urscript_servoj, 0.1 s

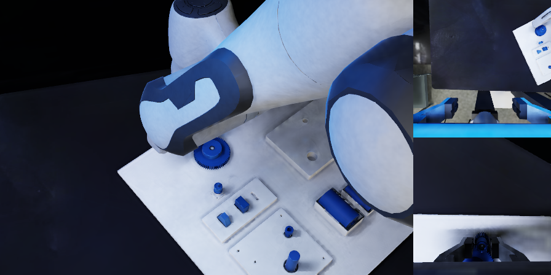R joints 13 44 3 -104 -4 148 35, 617 -82 28, 0 0 -100, 46 -89 0, 24. L joints 0 -38 1 -160 0 119 46, 321 258 307, -4 0 -100, 0 -100 0, 78. Camera 128 27 750, 54 -13 -83, -23 -97 0
servoj([0.2200, 0.7684, 0.0458, -1.8189, -0.0655, 2.5908, 0.6127]) # right
rq_move(178) # right
servoj([0.0068, -0.6629, 0.0166, -2.7848, 0.0076, 2.0842, 0.8053]) # left
rq_move(0) # left

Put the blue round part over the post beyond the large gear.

servoj([0.2201, 0.7547, 0.0462, -1.8280, -0.0651, 2.5860, 0.6131]) # right
rq_move(176) # right
